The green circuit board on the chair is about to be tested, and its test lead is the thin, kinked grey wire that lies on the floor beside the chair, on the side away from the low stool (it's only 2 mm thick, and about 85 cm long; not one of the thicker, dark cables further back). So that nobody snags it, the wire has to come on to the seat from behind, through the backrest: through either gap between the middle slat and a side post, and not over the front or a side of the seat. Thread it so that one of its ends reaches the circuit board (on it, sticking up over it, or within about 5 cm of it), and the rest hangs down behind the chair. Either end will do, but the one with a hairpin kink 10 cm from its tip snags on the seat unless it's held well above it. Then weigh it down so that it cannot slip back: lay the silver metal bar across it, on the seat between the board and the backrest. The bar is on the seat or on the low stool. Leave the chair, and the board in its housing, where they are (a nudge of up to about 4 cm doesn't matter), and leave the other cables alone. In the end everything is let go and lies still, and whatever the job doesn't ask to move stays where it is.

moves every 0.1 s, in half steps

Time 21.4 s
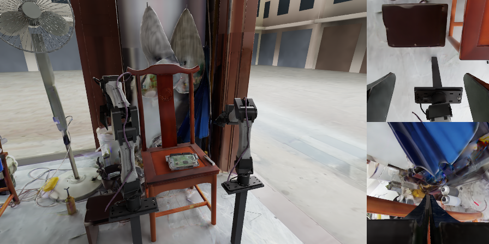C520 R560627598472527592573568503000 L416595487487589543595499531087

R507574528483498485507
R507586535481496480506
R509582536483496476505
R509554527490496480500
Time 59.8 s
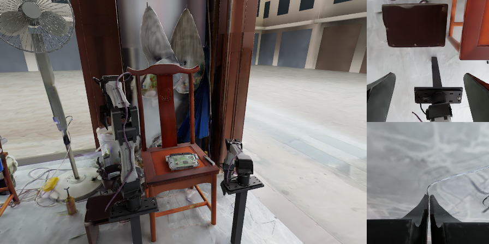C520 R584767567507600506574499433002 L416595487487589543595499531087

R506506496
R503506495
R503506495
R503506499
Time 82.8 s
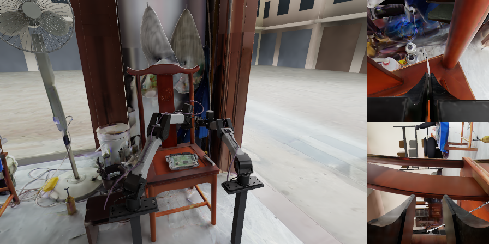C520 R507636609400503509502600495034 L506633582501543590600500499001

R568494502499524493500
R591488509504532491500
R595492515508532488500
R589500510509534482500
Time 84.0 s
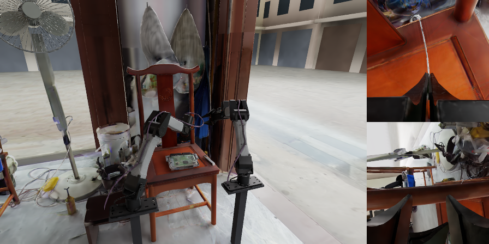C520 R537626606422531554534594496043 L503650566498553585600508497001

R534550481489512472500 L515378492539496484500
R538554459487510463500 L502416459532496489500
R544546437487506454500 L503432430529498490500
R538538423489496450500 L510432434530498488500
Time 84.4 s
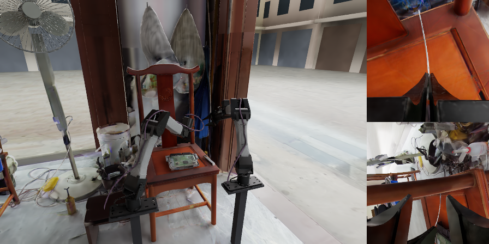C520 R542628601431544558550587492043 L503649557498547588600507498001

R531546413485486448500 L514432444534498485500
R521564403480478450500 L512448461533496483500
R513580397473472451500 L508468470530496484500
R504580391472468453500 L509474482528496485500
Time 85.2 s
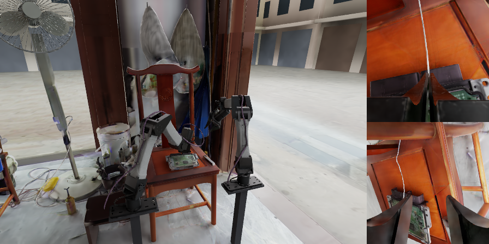C520 R545634577447576539583556503043 L503657545499539592600506498001

R506556383471464455500 L513484506515498487500
R507556381471464455500 L510490507514498489500
R509556377471464455500 L510498507512498490500
R511554378471464455500 L507502504509498491500
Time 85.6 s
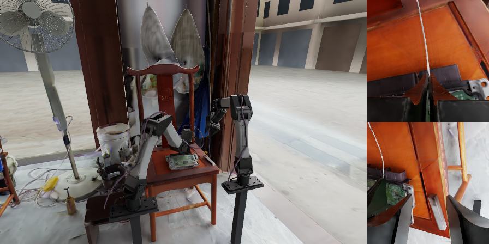C520 R544638563459587526591539514043 L503659545500537593600505498001

R512552379470464452500 L509498504509498491500
R513550382470464452500 L509490504511498492500
R515548383470466452500 L509484504511498492500
R512554385470468452500 L507482504511498492500
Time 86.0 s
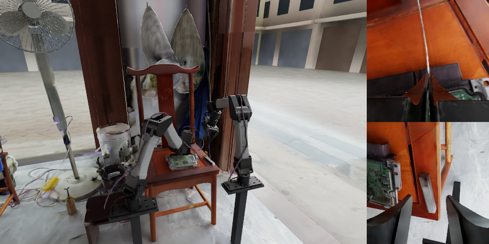C520 R543643550473595515594522528043 L503660545500537593600504499001

R510554398473472456500 L507480504508498493500
R509550413475476461500 L507482504508498493500
R510544429476480466500 L507482504508498493500
R511540441479484470500 L507484504507498495500
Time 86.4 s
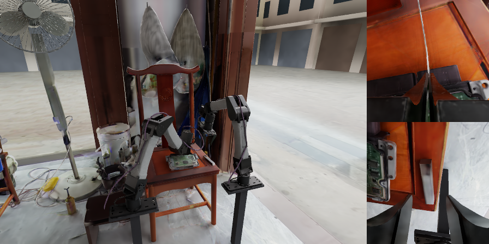C520 R540647542485598510592510538043 L504659546500535594600503499001

R512542444477488473500 L506488501504498495500
R514544444477490475500 L504492500
R516542450476492477500 L502494501
R515542452476492477500 L499496502
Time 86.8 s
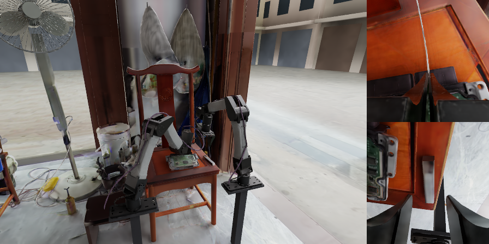C520 R539648539490599509591505542043 L504659546500534594600501500001

R513544451476492477500 L499496502
R514546449474492476500 L499496502
R514548449474494476500 L499496502
R518546453473496478500 L499496502
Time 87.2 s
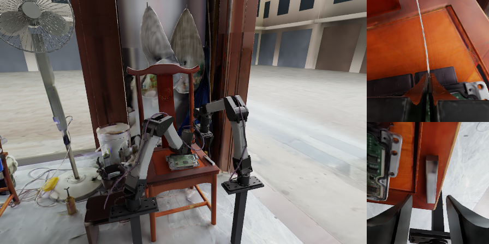C520 R537649538493599509589502545043 L504659546500534594600501500001

R521542457474498481500 L499496502
R524540460474500481500 L499496502
R524538460476500481500 L499496502
R524538460476500481500 L499496502
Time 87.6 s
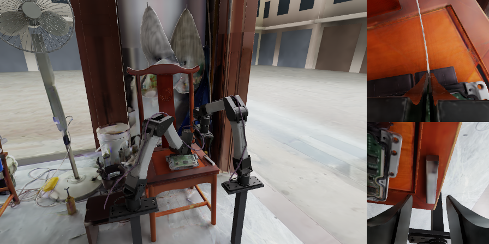C520 R537650537494599509589502546043 L504659546500534594600501500001

R522538460475500483500 L500496500
R521532461477500484500 L500496500
R515520469483500489500 L499496502
R509506482490500493500
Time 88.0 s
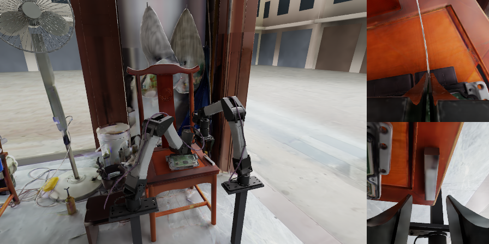C520 R540655533500600499589500546043 L504659546500534594600501500001

R504500491 L500496500
hold
hold
hold
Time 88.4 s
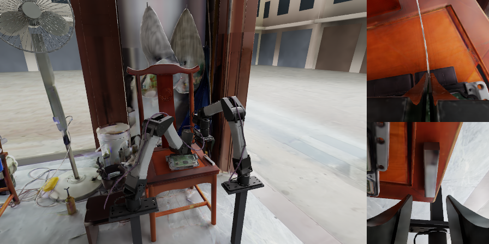C520 R540655532502600497589500546043 L504659546500534594600501500001

R498498504
R498498504
R498498504
R498498504
R498498504
R498498504
R498498504
R498498504
R498498504
R498498504
R498498504
R498498504
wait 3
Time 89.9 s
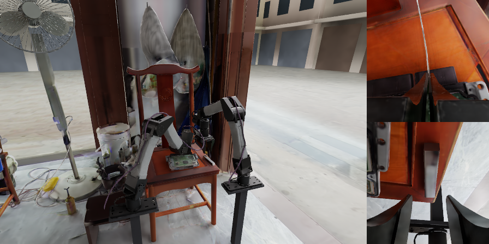C520 R540654532501600498589500546043 L504658546500534594600501500001

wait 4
R501510498
R502520496
R505536494500502500500
R506550492
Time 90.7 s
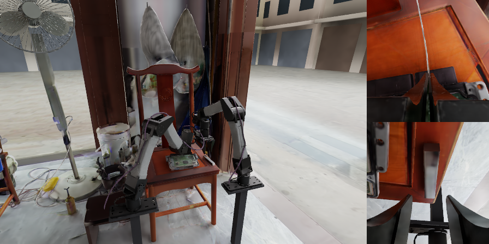C520 R541656531502600497589500546043 L504658546500534594600501500001

R505554494
R500542500
R497536505505502503500
R497532505505502503500
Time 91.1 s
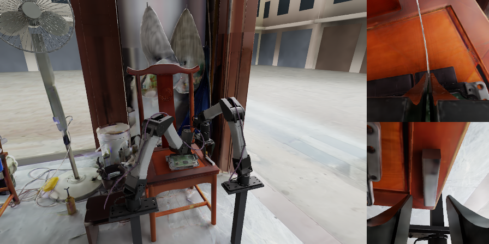C520 R541661531502600496589500546043 L504658546500534594600501500001

R498534504
R499534502
R500530500
R500528500
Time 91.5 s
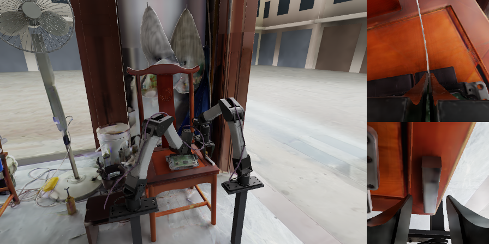C520 R541664531502600497589500546043 L504658546500534594600501500001

R500530500
R500528500
R501524498502502501491
R500518500504502502491
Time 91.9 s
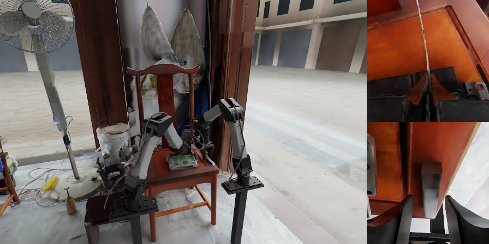C520 R541666531502600497589500546038 L504658546500534594600501500001

R501516498504502502482
R501514498502502501482
R501512498502502501482
R500510500501502503485
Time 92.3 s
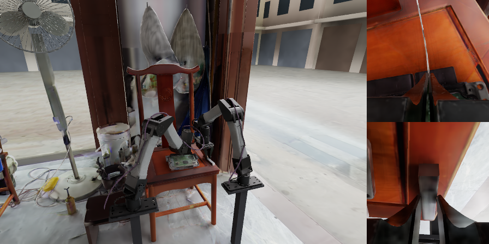C520 R541666531502600497589499545020 L504658546500534594600501500001

R498508499501502503486
R499508497501502503491
R500508496499502502491
R500508496499502502491
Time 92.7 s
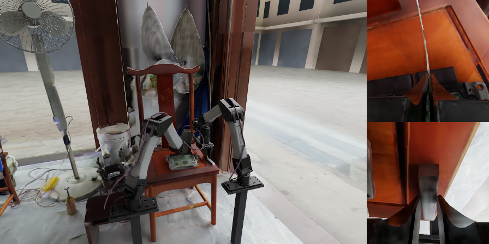C520 R541666531502600497589499545020 L504658546500534594600501500001

R500508496
R502508496
R502508496
R502508496
R502508496
R502508496
R502508496
R502510496499502502514
R502512496499502502510
R501514498499502502508
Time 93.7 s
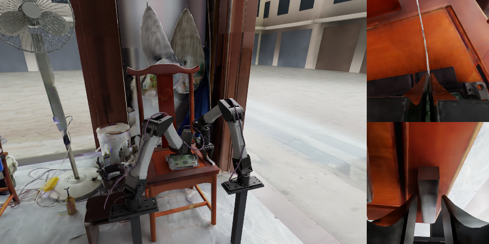C520 R542668531502600498589499545031 L504658546500534594600501500001

R496510503
R496506505
R496506503
hold
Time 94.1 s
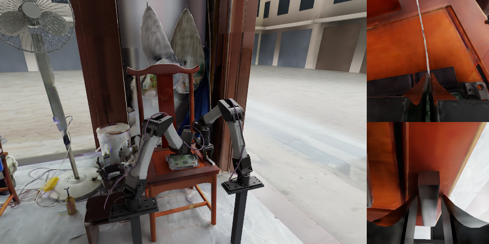C520 R541669531502600499589499545030 L504658546500534594600501500001

hold
R501502498499500502491
R501502498499500502491
R501500498499500502482
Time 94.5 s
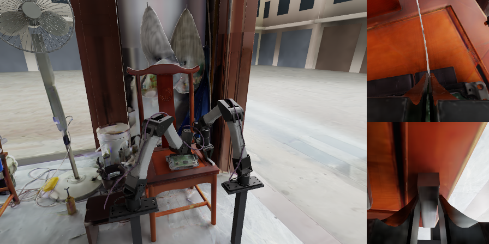C520 R541669531502600499589499545021 L504658546500534594600501500001

R498498499499500502485
R496498498499500502486
R496498498499500502491
R496498498499500502491
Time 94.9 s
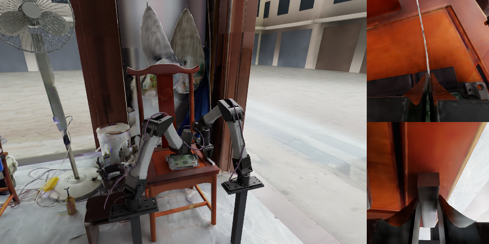C520 R541669531502600499589499545020 L504658546500534594600501500001

R498498499499500502491
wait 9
R501478498494500499490
R504458500490500497490
R513418504484502492490
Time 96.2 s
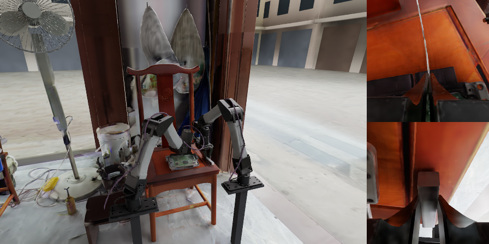C520 R539667531499600496590502544020 L504658546500534594600501500001

R530388508478502485490
R532396507477518482490
R534418499477530482490
R528452489477542484490
